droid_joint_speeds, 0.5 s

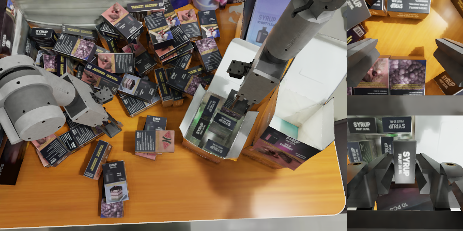R joints 155 -80 -97 -57 21 118 -38, 547 -244 174, 0 0 -100, 88 -48 0, 25. L joints 25 93 -23 -42 -60 67 -2, 558 61 38, 11 -18 -98, -84 -54 0, 67. Camera 353 -82 728, 28 -3 -96, -2 -100 2

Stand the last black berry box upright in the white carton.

[-0.06, -0.02, -0.01, 0.05, -0.02, -0.11, -0.01, 0.75, 0.02, 0.07, 0.02, 0.16, -0.02, -0.10, 0.08, 0.08]
